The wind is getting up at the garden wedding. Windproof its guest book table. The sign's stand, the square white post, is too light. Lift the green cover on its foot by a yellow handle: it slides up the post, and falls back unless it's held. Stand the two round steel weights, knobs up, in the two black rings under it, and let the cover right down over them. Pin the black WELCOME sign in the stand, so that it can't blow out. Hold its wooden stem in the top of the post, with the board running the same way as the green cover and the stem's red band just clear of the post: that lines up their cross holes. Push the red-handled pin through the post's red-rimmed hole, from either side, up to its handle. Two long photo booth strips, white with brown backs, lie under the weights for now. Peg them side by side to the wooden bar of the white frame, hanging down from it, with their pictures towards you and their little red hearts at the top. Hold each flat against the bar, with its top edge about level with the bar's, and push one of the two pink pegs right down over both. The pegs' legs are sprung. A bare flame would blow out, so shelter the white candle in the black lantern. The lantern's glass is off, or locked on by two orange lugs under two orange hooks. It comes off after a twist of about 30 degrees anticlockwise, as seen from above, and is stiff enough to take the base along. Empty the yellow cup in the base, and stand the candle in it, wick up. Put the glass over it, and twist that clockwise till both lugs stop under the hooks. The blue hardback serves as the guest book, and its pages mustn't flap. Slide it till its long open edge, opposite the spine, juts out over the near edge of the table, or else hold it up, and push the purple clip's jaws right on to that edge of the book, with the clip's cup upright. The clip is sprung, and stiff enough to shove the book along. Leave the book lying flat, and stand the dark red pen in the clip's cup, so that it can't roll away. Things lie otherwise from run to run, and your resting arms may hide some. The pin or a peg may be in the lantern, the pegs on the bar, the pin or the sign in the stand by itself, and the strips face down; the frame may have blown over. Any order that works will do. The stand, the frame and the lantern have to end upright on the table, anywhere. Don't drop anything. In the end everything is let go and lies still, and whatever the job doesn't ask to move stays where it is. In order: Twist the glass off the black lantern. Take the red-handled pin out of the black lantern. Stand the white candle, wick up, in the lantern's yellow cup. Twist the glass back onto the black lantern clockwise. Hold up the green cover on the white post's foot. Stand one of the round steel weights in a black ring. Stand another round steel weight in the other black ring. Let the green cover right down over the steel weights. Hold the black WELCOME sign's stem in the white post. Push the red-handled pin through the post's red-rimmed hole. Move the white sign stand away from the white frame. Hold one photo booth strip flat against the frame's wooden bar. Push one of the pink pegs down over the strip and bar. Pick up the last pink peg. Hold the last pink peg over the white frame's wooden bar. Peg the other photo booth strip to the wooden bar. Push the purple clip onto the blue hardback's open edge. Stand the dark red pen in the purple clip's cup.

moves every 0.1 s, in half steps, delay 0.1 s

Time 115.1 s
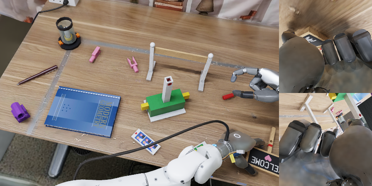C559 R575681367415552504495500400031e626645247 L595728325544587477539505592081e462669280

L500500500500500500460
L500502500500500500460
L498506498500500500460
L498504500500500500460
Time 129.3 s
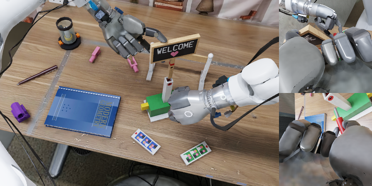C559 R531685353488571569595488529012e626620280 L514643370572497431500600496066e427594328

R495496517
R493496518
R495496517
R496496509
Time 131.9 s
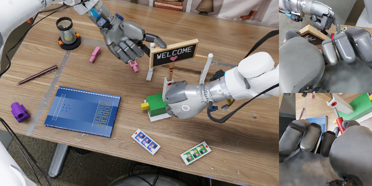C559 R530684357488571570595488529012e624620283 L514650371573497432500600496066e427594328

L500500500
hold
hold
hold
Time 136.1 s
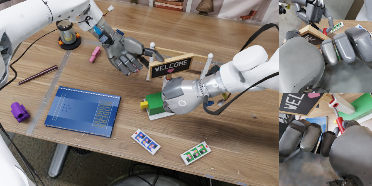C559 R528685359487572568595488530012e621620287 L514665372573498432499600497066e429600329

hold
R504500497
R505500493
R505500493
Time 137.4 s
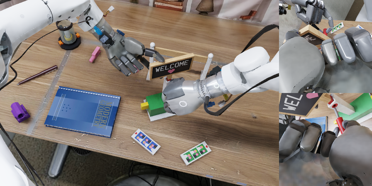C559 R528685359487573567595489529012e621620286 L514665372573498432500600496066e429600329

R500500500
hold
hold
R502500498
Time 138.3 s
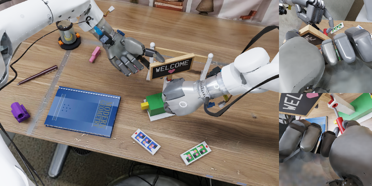C559 R528685359488572568595489529012e621620285 L514665371573497432500600496066e429600329

R505498503
R509494504
R509494506500502500491
R504496511
R499500515
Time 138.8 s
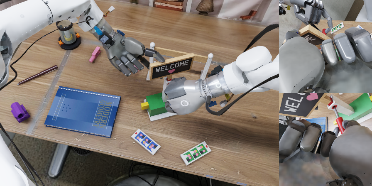C559 R529685359488573568595489529012e622620285 L514665371573497432500600496066e429600329

R495500515
R497500515
R497502513
R495502515
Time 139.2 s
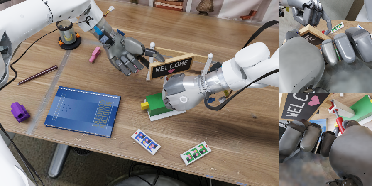C559 R529684362488573567595490528012e620620287 L514665371573498432500600496066e429600329

R500500500
R500500500500500500491
hold
hold
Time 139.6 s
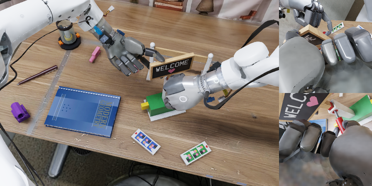C559 R529685362488573567595489528012e620620287 L514664371573497432500600496066e429600329

hold
hold
R497500505
R496498511
R495498515
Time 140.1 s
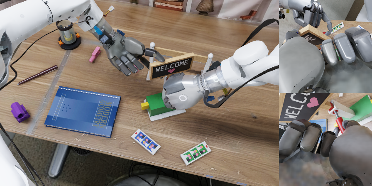C559 R529685363488574567595490529012e619620288 L514664371573497432500600496066e429600329

R500500500
R500500500
hold
hold
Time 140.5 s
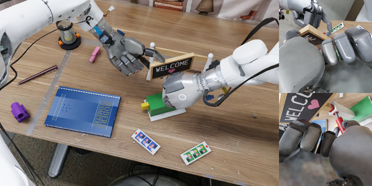C559 R529685363488573567595489529012e619619289 L514664371573497432500600496066e429600329

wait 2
R497498507
R497498513
R500500500
R500500500
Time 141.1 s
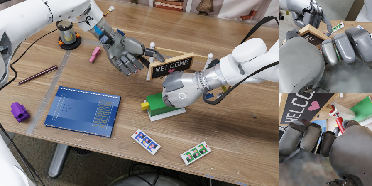C559 R528685364488574567595490529012e618619289 L514664371573497432500600496066e429600329

hold
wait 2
R498498502
R499498504 L498500498
R498498509
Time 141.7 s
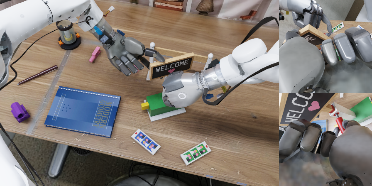C559 R528685364488573567595490529012e619619289 L514664371573497432500600496066e429600329

R497498515
R495498517
R496498519
R497498515
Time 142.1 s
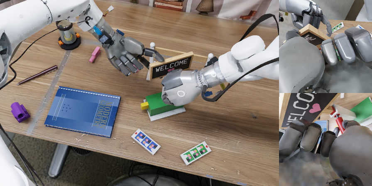C559 R528685366488574566595490529012e617619290 L514664372573498432500600496066e429600328

R500500500500500500491 L500500500
R500500500
hold
hold
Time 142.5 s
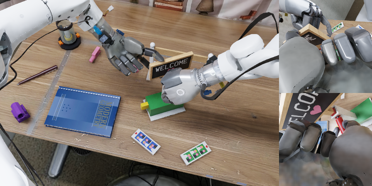C559 R527685366488574566595490529012e616619291 L514665372573498432500600496066e429600329

hold
L500498500
L500496500
R499500506
R496500511
R496500511
R499500504
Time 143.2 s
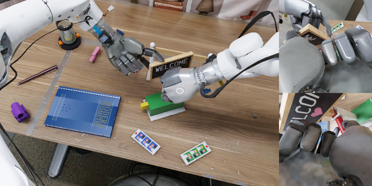C559 R527685367487574566595490529012e616619292 L514665372573498432500600496066e429600329

hold
hold
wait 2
R500500502502500500533 L500498500500500500518
R500500502500500500533 L500498500500500500518
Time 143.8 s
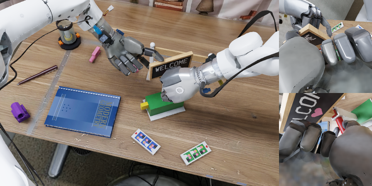C559 R527685368487574566595490529015e616619292 L514664372573498432499600496066e429599329

R500502500500500500520 L500498500500500500515
R502502498
hold
hold
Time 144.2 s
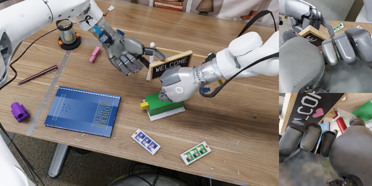C559 R527684368487574567595490529039e616618292 L514664371573497432500600496078e429599329

hold
R505480483 L481500518
R507458466 L464498534
R510452469493512504500 L465496538507486494500
R516458476485524507500 L472496534514474491500
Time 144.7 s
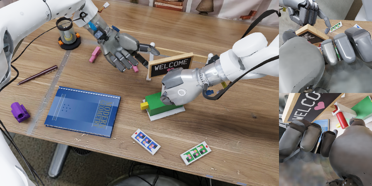C559 R528680363488575565596491528039e618618290 L510664376574498433500600497078e429599328

R529476484482530510500 L490494531520470490500
R540488488482530510500 L510490531522470489500
R549498490482530510500e530494469 L513470505529482490500
R549500492480530512500e532488467 L501458487533490493500
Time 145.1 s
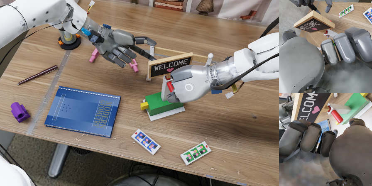C559 R533676359495583556600500509039e622619286 L509662383586502449506599513078e416601320

R552504495480530510500 L490454471534504497500
R550506496482530512500 L484460460535516499500
R550508496482530514500 L491476475520510498500
R551512498480530514500 L498488490
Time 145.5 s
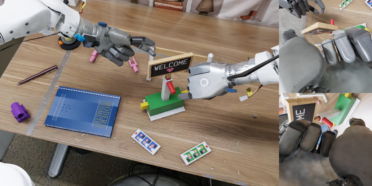C559 R543677357498590544599509487039e628618279 L507654378585512448509593535078e406599311

R548518504480530514500
R547524511481530516500
R541530518481530516500
R535534523479528517500
